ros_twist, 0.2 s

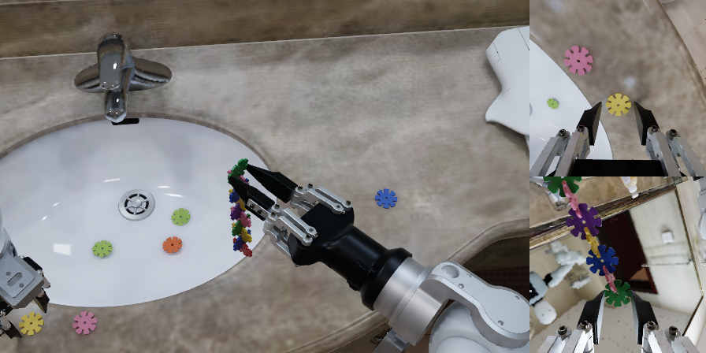R 502 -48 279, 70 71 0, -66 65 38, 31. L 467 248 12, -1 -1 -100, -73 68 0, 44. Camera 82 -33 963, 52 -4 -85, -8 -100 0

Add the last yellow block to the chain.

right_twist: {linear: {x: 0.000, y: 0.000, z: 0.000}, angular: {x: 0.00, y: 0.00, z: 0.00}}
right_gripper: {position: 0.017}
left_twist: {linear: {x: 0.000, y: -0.007, z: 0.009}, angular: {x: -0.02, y: 0.01, z: -0.02}}
left_gripper: {position: 0.041}
